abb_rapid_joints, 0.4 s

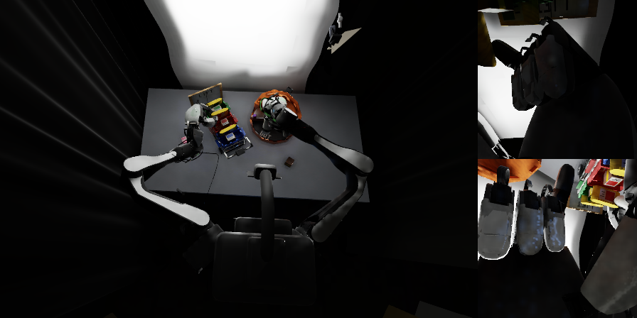R joints 10 -77 60 -36 -69 -5, 441 -50 251, -23 41 -88, -96 4 27, 53, tips 29 115 76, 32 37 83, 25 75 10, 40 75 -2, 55 74 -17. L joints 37 -55 56 -74 -54 69, 523 192 163, 53 -84 -10, 85 53 2, 16, tips 35 -94 68, 35 -51 70, 16 -73 11, 30 -72 -4, 44 -72 -18. Camera -34 59 1192, 31 0 -95, 5 -100 2
T_ROB_R: MoveAbsJ [9.5,-76.7,60.3,-36.4,-69.1,-4.6], vmax, fine, tool0;
T_ROB_R: g_MoveTo 52.9;
T_ROB_R: Set_thumb [29.1,115.0,76.3];
T_ROB_R: Set_index [32.3,36.7,82.6];
T_ROB_R: Set_middle [24.8,74.9,9.9];
T_ROB_R: Set_ring [40.1,74.7,-1.7];
T_ROB_R: Set_little [55.0,74.2,-17.5];
T_ROB_L: MoveAbsJ [37.2,-54.9,55.9,-73.9,-53.6,69.4], vmax, fine, tool0;
T_ROB_L: g_MoveTo 15.8;
T_ROB_L: Set_thumb [35.1,-93.9,67.7];
T_ROB_L: Set_index [34.6,-50.6,69.6];
T_ROB_L: Set_middle [16.3,-72.8,11.0];
T_ROB_L: Set_ring [30.5,-72.4,-3.5];
T_ROB_L: Set_little [44.0,-71.9,-17.7];

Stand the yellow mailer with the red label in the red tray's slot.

T_ROB_R: g_MoveTo 59.9;
T_ROB_R: Set_thumb [29.2,114.4,76.2];
T_ROB_R: Set_index [32.4,37.5,82.5];
T_ROB_L: MoveAbsJ [42.3,-57.8,58.0,-69.9,-56.5,59.4], vmax, fine, tool0;
T_ROB_L: g_MoveTo 0.0;
T_ROB_L: Set_thumb [35.1,-94.5,67.9];
T_ROB_L: Set_index [34.6,-50.2,69.8];
